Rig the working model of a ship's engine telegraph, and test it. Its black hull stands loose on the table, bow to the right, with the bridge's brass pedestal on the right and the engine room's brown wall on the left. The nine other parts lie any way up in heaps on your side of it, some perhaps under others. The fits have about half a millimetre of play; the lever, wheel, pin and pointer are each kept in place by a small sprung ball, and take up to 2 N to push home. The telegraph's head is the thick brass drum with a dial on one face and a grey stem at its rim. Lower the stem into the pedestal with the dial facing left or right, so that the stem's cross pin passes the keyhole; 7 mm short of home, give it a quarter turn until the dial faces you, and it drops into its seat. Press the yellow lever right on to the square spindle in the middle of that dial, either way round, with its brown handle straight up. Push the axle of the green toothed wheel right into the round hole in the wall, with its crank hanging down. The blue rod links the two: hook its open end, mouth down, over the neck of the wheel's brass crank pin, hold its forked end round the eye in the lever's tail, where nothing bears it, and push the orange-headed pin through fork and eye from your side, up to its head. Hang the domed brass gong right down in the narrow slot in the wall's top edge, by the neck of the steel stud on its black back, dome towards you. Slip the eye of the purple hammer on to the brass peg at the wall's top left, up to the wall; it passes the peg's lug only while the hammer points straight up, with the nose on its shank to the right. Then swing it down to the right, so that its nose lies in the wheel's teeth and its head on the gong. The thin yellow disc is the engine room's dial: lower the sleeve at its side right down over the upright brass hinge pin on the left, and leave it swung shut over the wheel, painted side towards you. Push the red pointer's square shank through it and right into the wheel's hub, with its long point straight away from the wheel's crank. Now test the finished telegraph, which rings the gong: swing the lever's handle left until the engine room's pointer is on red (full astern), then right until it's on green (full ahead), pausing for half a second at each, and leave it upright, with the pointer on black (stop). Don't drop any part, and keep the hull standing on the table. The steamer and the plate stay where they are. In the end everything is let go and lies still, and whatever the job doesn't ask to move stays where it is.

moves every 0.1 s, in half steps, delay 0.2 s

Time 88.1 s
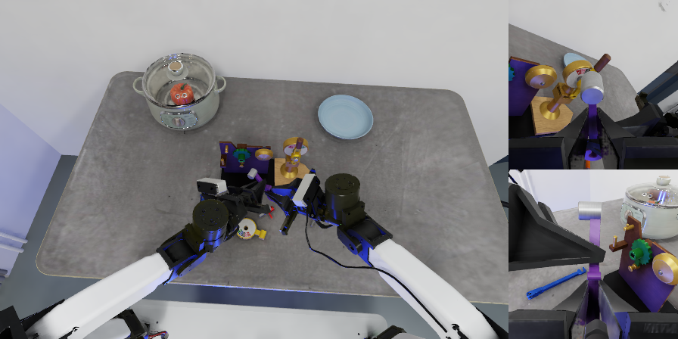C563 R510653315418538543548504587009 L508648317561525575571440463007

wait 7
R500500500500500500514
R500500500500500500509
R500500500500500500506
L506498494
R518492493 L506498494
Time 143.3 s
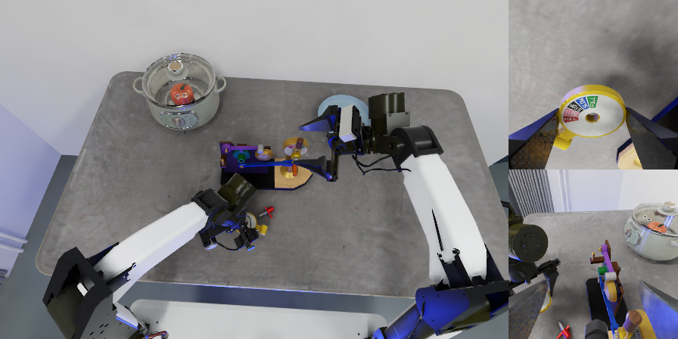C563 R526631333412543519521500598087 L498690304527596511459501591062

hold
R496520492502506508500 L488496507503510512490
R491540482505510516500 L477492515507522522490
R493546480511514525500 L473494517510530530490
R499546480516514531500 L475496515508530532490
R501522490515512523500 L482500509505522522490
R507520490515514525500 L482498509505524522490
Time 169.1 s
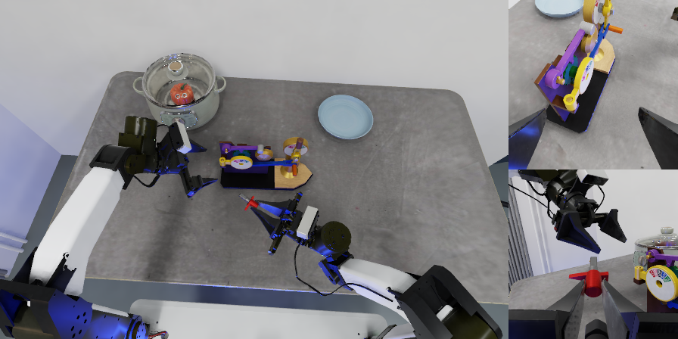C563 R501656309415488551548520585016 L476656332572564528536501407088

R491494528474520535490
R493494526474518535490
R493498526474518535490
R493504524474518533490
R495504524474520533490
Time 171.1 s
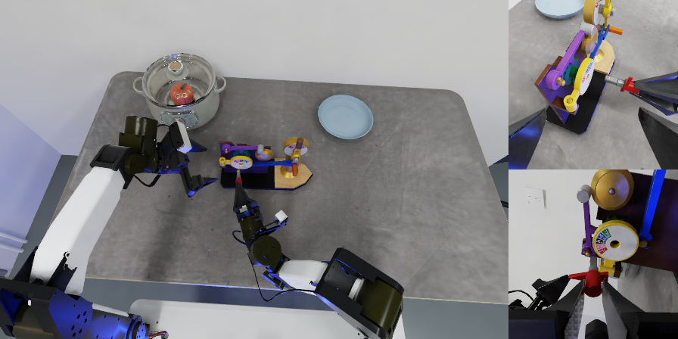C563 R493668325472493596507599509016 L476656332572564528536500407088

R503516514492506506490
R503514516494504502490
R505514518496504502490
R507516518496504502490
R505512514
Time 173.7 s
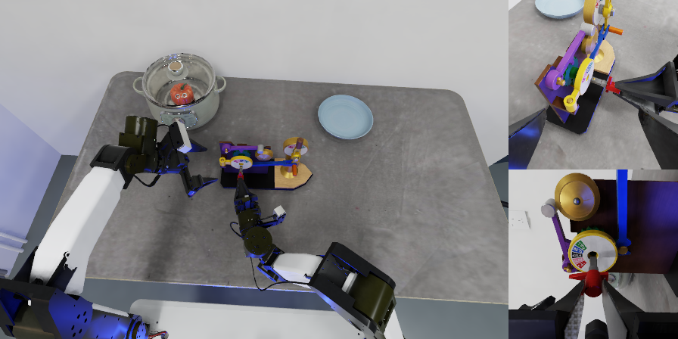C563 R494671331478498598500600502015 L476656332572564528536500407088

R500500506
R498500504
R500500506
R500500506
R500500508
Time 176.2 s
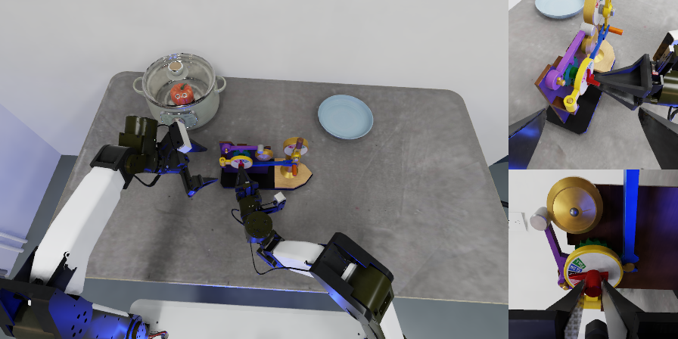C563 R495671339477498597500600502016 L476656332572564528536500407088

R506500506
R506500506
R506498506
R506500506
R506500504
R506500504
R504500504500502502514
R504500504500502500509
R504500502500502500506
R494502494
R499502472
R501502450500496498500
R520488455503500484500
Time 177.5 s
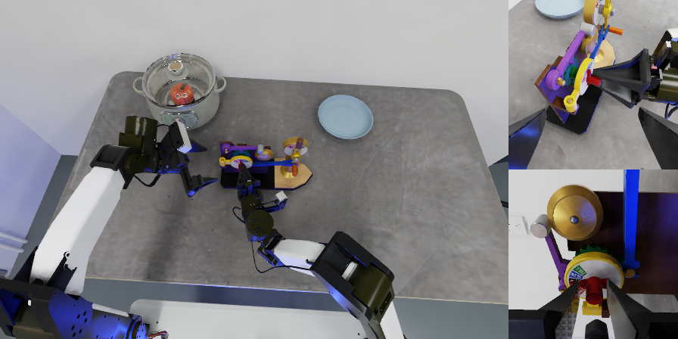C563 R496672339479499598500600502024 L476656332572564528536500407088

R533474470504502470500
R542470492506506460506
R538476504504506456506
R536482508504506454500
R534484506504506454500
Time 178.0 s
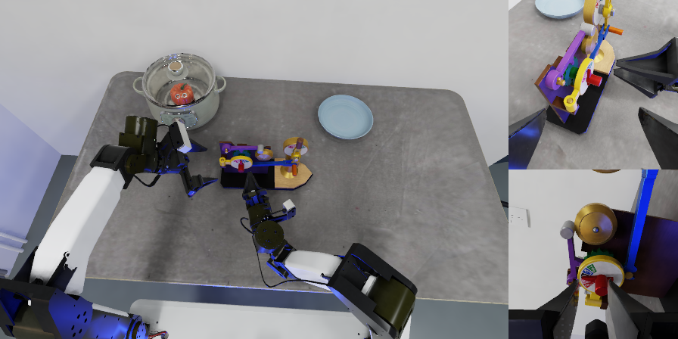C563 R503667333480500598521598504029 L476656332572564528536500407088

R532484504504506454500
R532482504504506454500
R534482504504506454500
R534484504504506454500
R534484502504506454500
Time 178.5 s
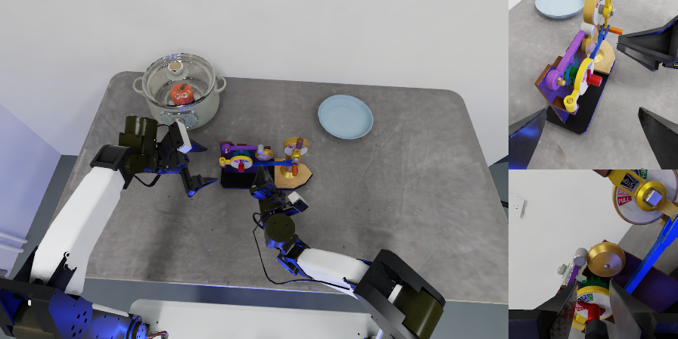C563 R512661335486503599556583505029 L476656332572564528536500407088

R532482500504506454500
R532482500504506454500
R532484500504506454500
R532484498504506454500
R532482496504506454500
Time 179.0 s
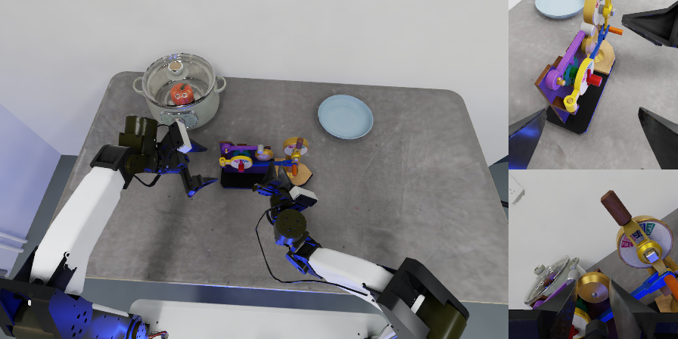C563 R520657335493504600581558504029 L476656332572564528536500407088

R530482496504506454500
R530484496504506454500
R530484494504506456500
R530484494504506456500
R528484497504506456500
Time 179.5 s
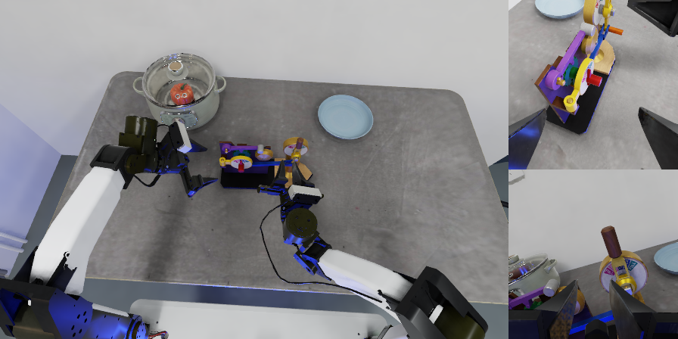C563 R527653334498503600596526501029 L476656332572564528536500407088

R526484499504506460500
R518486499505504472500
R510488503503502486500
R505490510502502492500
R503492514
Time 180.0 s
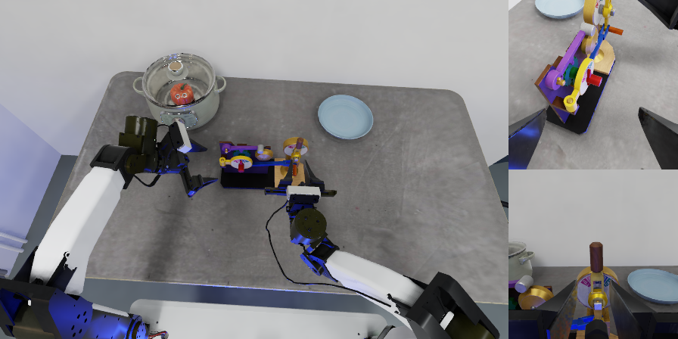C563 R531651335502501600600503498029 L476656332572564528536500407088

R501494514502500496500
R501496514502498496500
R499494510
R496492504
R496492500
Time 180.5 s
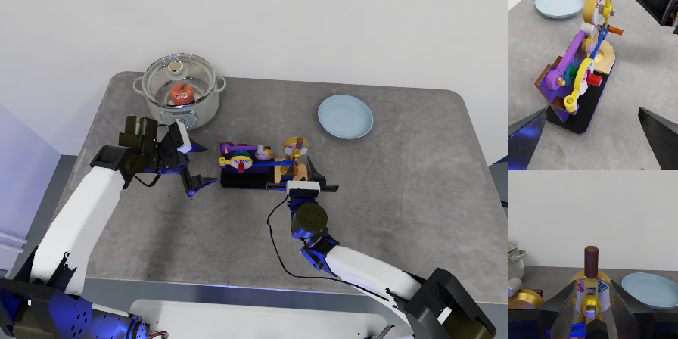C563 R532651338504501600600499496029 L476656332572564528536500407088

R496494500
R496494500
R496494500
R498494500
R498496500
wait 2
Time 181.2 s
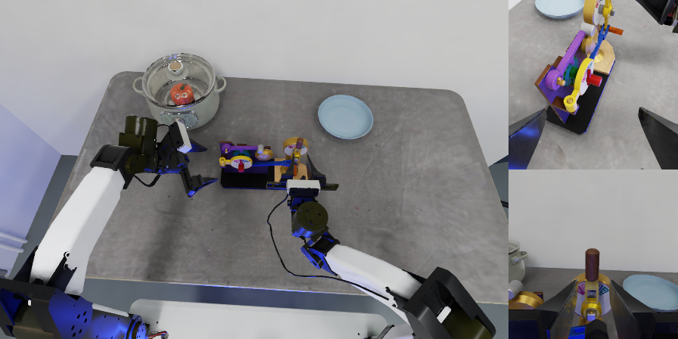C563 R532650338503500600600500497029 L476656332572564528536500407088

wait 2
R501500514
R499500526
R501504522
R501506518
R501506518
R501506518
R501506514
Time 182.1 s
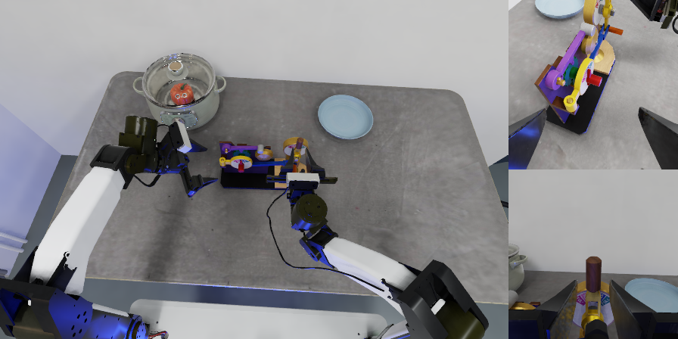C563 R532650343503499600600500497029 L476656332572564528536500407088

R501504514
R503504514
R503506512
R500506508
R500506506
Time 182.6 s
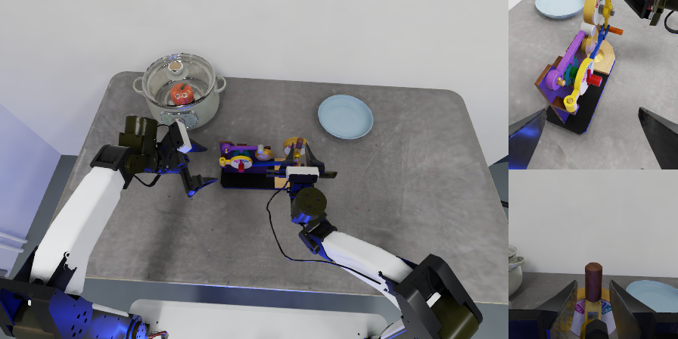C563 R532650346503499600600500497029 L476656332572564528536500407088

R500506504498500498470
R502506502498500498470
R502506502498500498484
R500506502498500500485
R500506502498500500485
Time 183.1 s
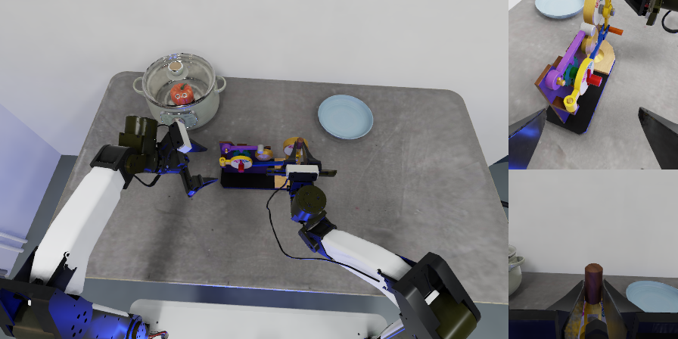C563 R532650347502499600600500498016 L476656332572564528536500407088

R502504500498502498485
R500504500
R502504500
R500504500
R500504500
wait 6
R494504500499500488490
R488504501499500476490
R488504501499500474490
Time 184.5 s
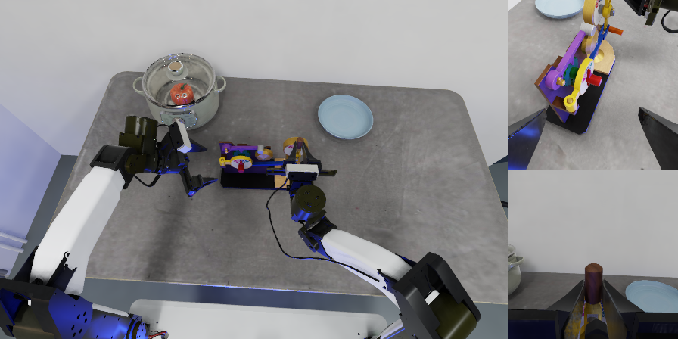C563 R531650347503499600600496497016 L476656332572564528536500407088

R488504501498500470490
R486506501498500468490
R488506501498500470490
R488508501498500470490
R488508501498500468490
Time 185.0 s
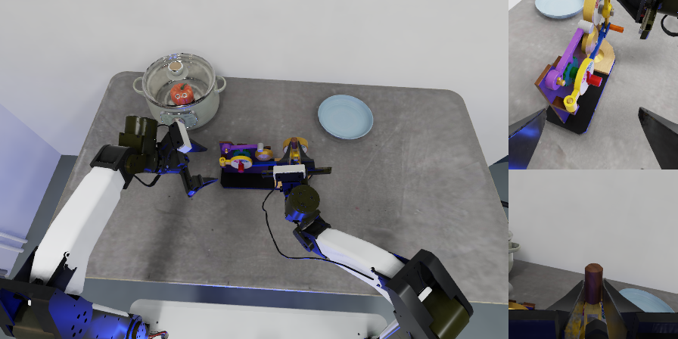C563 R528650347503499600597476497016 L476656332572564528536500407088

R490508501496500470490
R490508501498500470490
R488510501498500468490
R490510501499502472490
R490510501499502472490
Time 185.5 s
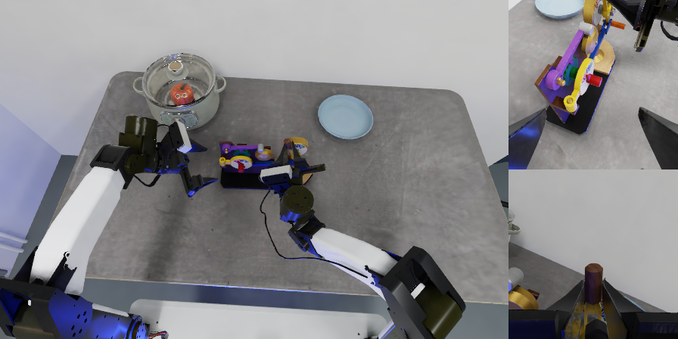C563 R524651347503499600588452497016 L476656332572564528536500407088

R490512501498500468490
R492512500498500470490
R492512500498500470490
R492512502498502470490
R494512502499502472490
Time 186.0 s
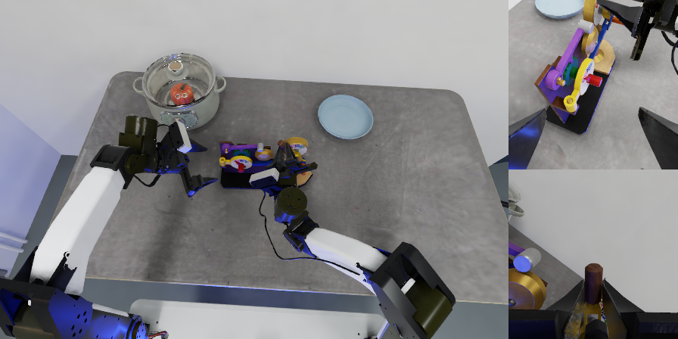C563 R521653347502499600574433498016 L476656332572564528536500407088

R498508500497502484490
R502506500498500494490
R504504500
hold
R504502500
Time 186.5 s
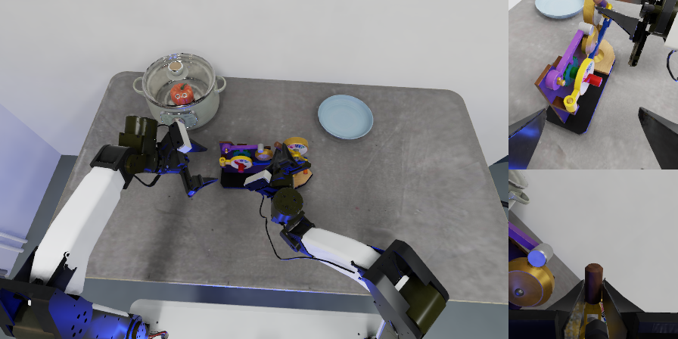C563 R520654347502500600567426498016 L476656332572564528536500407088

hold
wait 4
R506498500501502512490
R512494499501502524490
R514494499501502526490
R514494499500500530490
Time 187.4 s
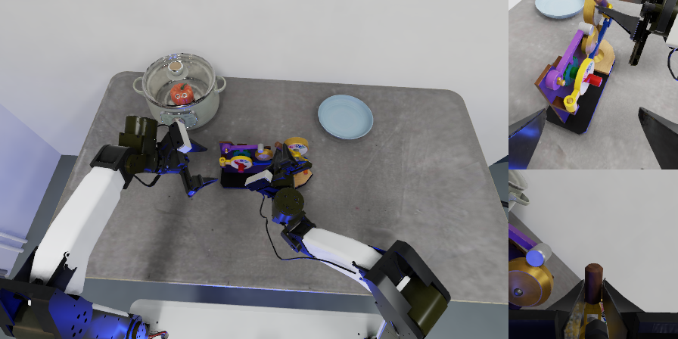C563 R521654347503500600572430498016 L476656332572564528536500407088

R514494501500500534490
R512494501500502530490
R512496501502502530490
R514496499502500532490
R512496499501500528490
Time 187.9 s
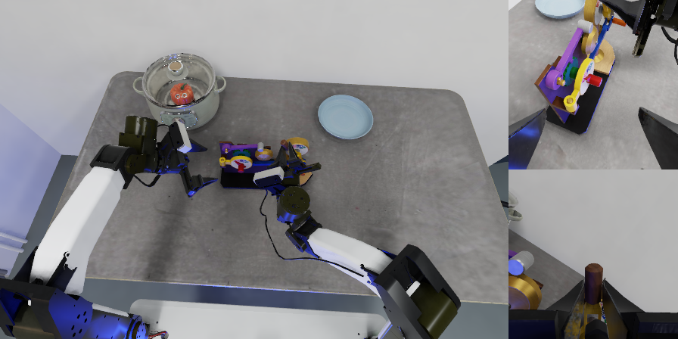C563 R525652347503500600587450497016 L476656332572564528536500407088

R512498501499500528490
R514498501500500532490
R512498499499500528490
R512500499499500528490
R514500499500500532490
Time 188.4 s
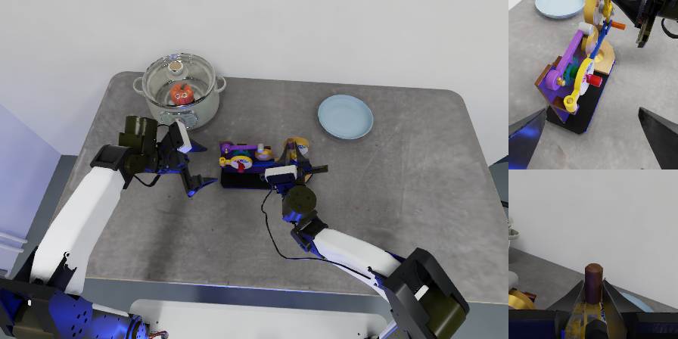C563 R528650347503500600595469497016 L476656332572564528536500407088

R512500499501500528490
R512502499501500528490
R512502499500498530490
R510502501499498526490
R510504501499498528490
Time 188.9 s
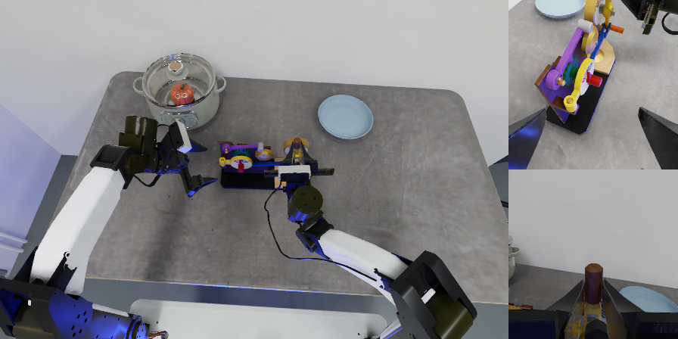C563 R531650347503499600600492497016 L476656332572564528536500407088

R512504499500498530490
R510504499499498526490
R510506499499498528490
R510506499502500530490
R508504500501498526490
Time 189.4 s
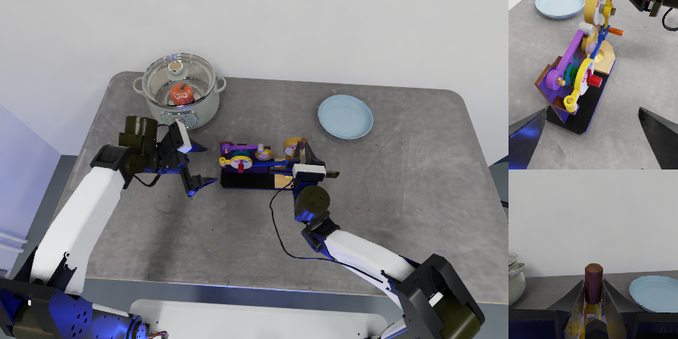C563 R535650347503499600599516497016 L476656332572564528536500407088

R508506500499498526490
R510506499500498530490
R508506500499498526490
R506508500501498526490
R508508500502498530490
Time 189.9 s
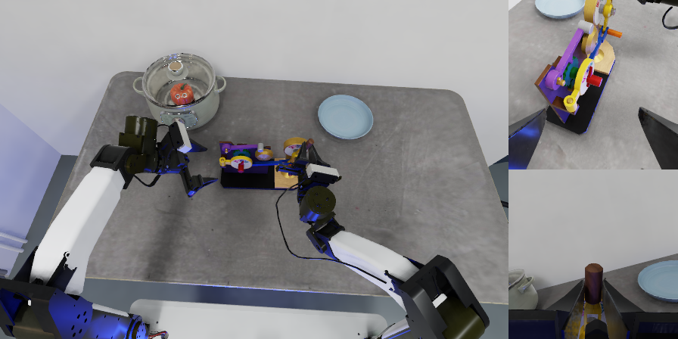C563 R538651347503500600593536497016 L476656332572564528536500407088

R506508500501498526490
R506508502499496526490
R506508500500496530490
R504508500501496526490
R504510500501498526490
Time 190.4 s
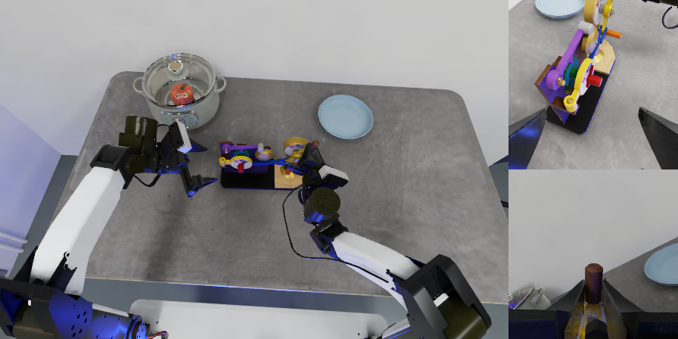C563 R541652347503500600582557497016 L476656332572564528536500407088

R504510500502498530490
R504508500501498526490
R500506500501496514490
R496502500
R494500500
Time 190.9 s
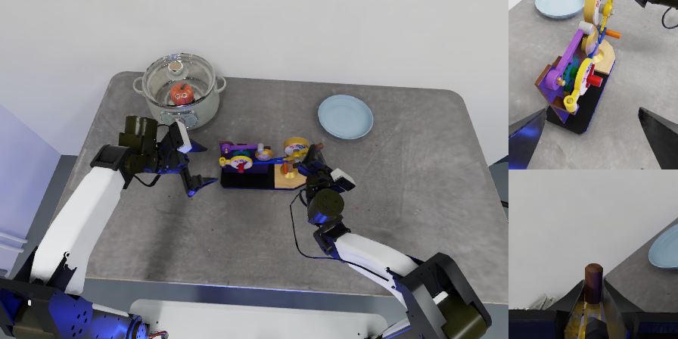C563 R543654346504499600569572498016 L476656332572564528536500407088

R494500500
R494500500
R494500500
R494500500
R494500500
R494500500
R494500500
R496500500
hold
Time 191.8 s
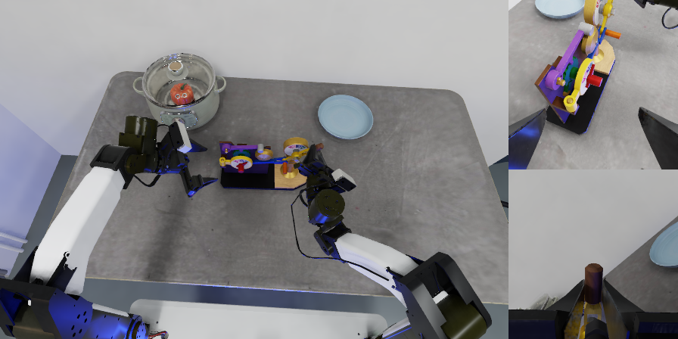C563 R543654347503499600571571499016 L476656332572564528536500407088

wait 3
R494496500499500486490
R490492501499500474490
R494494500499502474490
R494494500499504472490
R494494500498504468490
R496494500498502470490
R494496500498502470490
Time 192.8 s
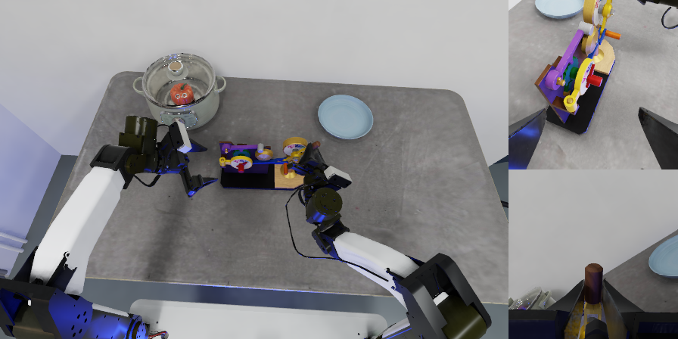C563 R540652347502499600584555498016 L476656332572564528536500407088

R490496501498502468490
R492496500499504472490
R494498500498504470490
R492498500498504468490
R494498500499502472490
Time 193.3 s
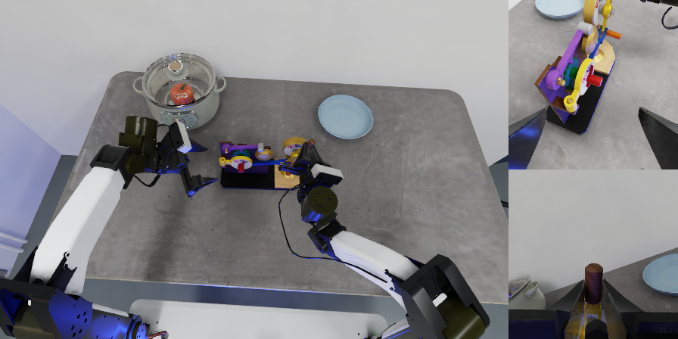C563 R537651347502499600594534498016 L476656332572564528536500407088

R494500500499504472490
R490500501498504468490
R494500500499504472490
R492502500497502472490
R490502501498502468490
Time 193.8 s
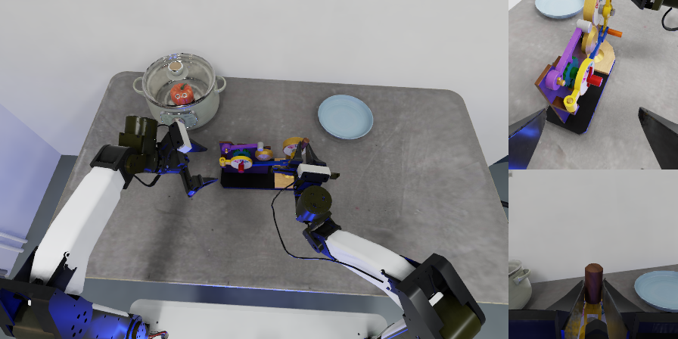C563 R534650347502499600599515498016 L476656332572564528536500407088

R494502500499504472490
R500504502499504484490
R504504502498504494490
R506504500
R504504500
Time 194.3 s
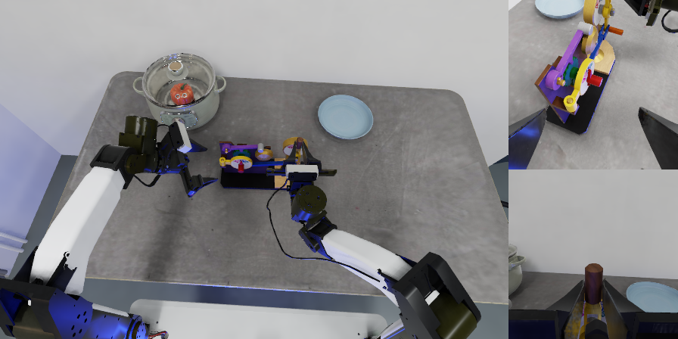C563 R532650347502499600600498498016 L476656332572564528536500407088

R504504500
R506504500
R506504500
R504504500
R504504500
R504502500
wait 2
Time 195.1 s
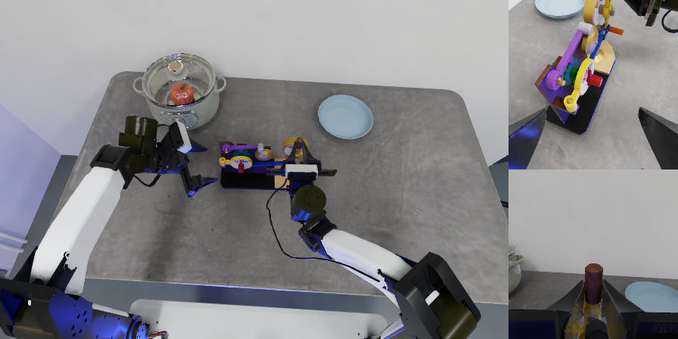C563 R532650347502500600600498498016 L476656332572564528536500407088

R502502500500500500514
R500502500500500500513
R500498500502500500510
R502474502508500506500
R501472480508500506500
R498480458506500506500
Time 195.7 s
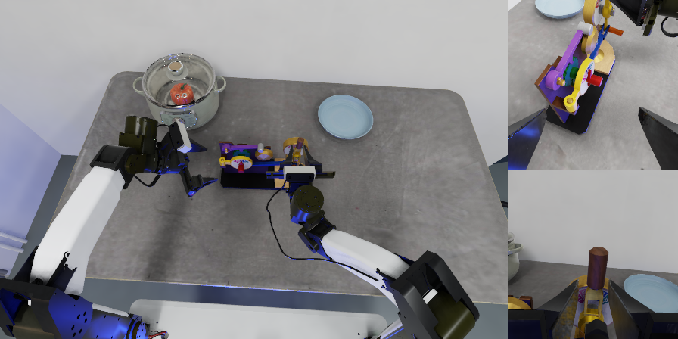C563 R532652346502503600600496498027 L476656332572564528536500407088

R511486441500490502540
R523488435494480500540
R520488455494484500540
R518498457490476501528
R527504447484468499515
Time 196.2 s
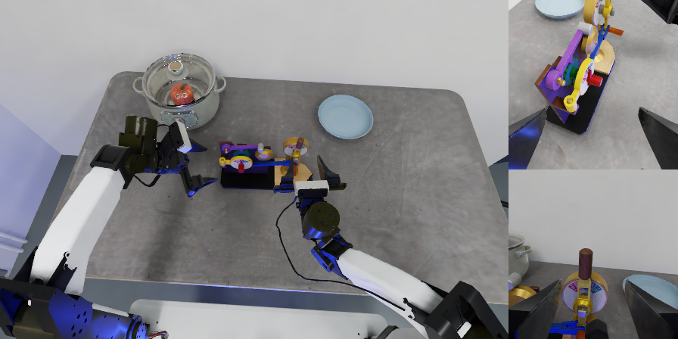C563 R536649334493505600600496507077 L476656332572564528536500407088

R518498461490476501505
R510504457490476499500
R515508441486470499500
R516500451490474501500
R508506456490476499500
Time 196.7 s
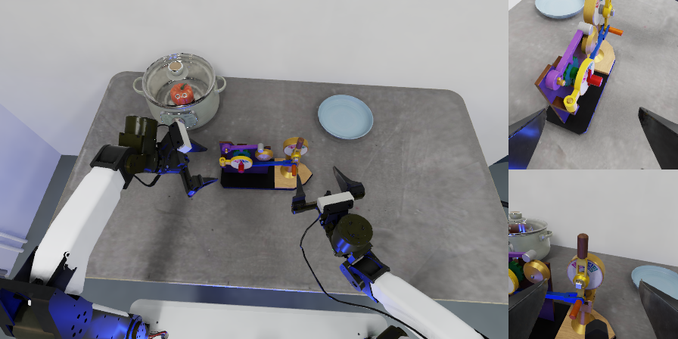C563 R542648322473514595596497527087 L476656332572564528536500407088

R506510454490478499500
R506504454492480498500
R504504462494484500500
R503504474496488498500
R501500478498490500500
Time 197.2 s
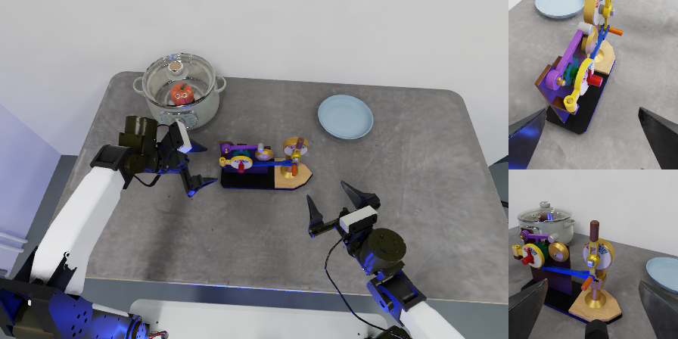C563 R544650313461520590592500540087 L476656332572564528536500407088

R501498480498492500500
R501498482498492500500
R501500484500492500500
R501498482500492500500
R501496482500492500500
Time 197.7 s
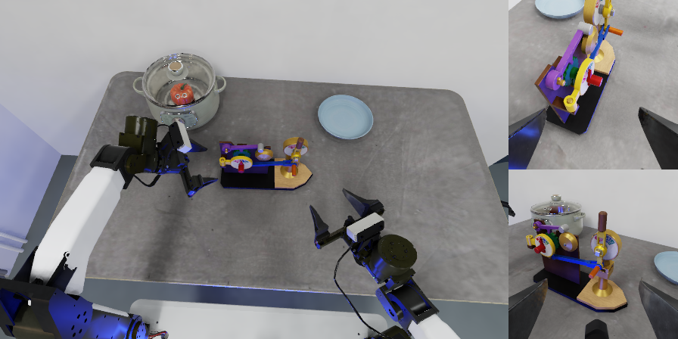C563 R545651309456523587589501545087 L476656332572564528536500407088

R499496486
R498496492
R498494496
R498492498
R498492498
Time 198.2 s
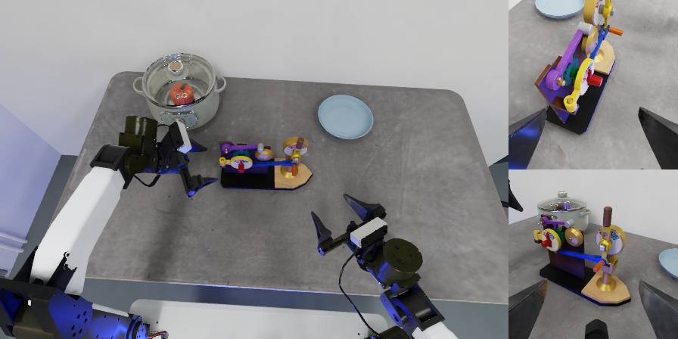C563 R545651306453524585588501548087 L476656332572564528536500407088

R498492498
R498494498
R498494500
R498494500
R498496500
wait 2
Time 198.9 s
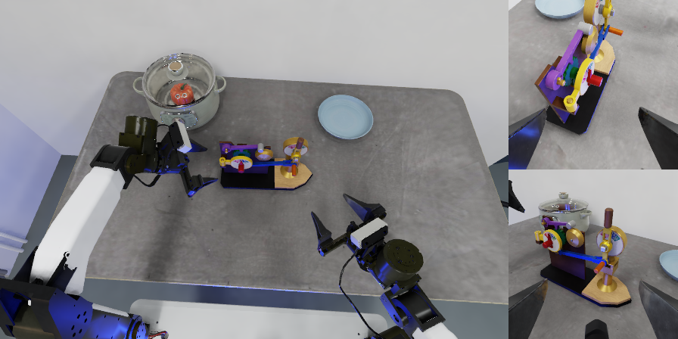C563 R545651306453523585587501548087 L476656332572564528536500407088

hold
hold
hold
hold
hold
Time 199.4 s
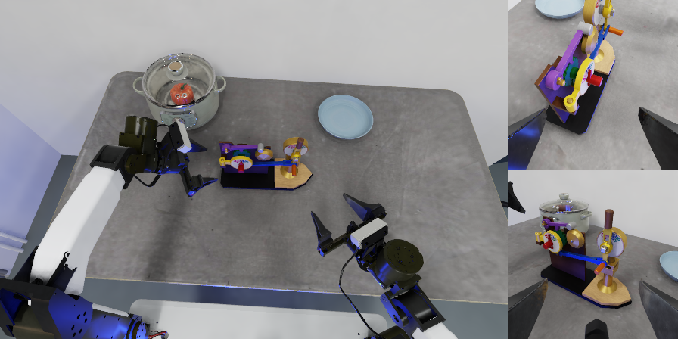C563 R545651306453523585587501548087 L476656332572564528536500407088

hold
hold
hold
hold
hold
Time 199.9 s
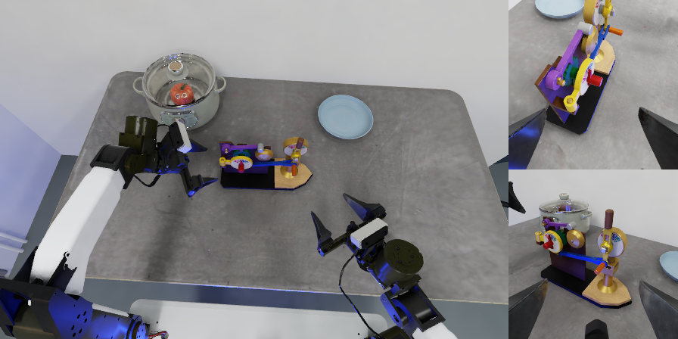C563 R545651306453523585587501549087 L476656332572564528536500407088

hold
hold
hold
hold
hold
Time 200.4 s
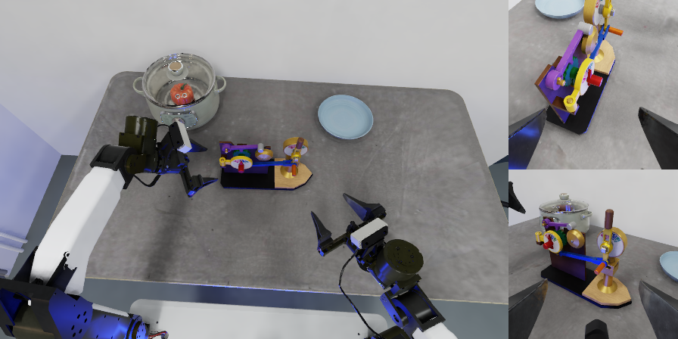C563 R545651306453523585587501549087 L476656332572564528536500407088

done
